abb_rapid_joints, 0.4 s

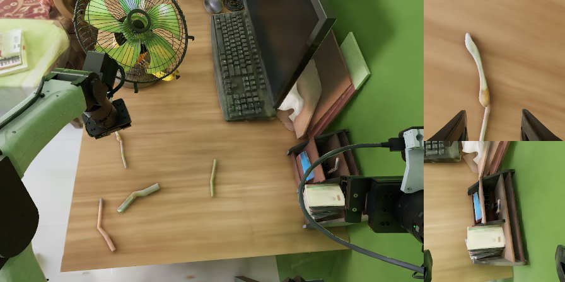R joints -44 55 77 -76 -19 -37, 189 -338 298, 62 -15 -77, -8 -99 13, 98. L joints -11 122 96 -54 -5 -31, 442 157 59, 19 5 -98, 35 -94 2, 43. Camera 95 -61 675, 43 -6 -90, -7 -100 3
T_ROB_R: MoveAbsJ [-44.2,55.3,76.9,-76.4,-19.1,-36.5], vmax, fine, tool0;
T_ROB_R: g_MoveTo 98.2;
T_ROB_L: MoveAbsJ [-11.4,121.9,96.0,-54.1,-4.9,-31.4], vmax, fine, tool0;
T_ROB_L: g_MoveTo 42.9;

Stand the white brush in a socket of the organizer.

T_ROB_L: MoveAbsJ [-10.6,122.5,98.0,-57.0,-5.9,-31.8], vmax, fine, tool0;
T_ROB_L: g_MoveTo 44.0;
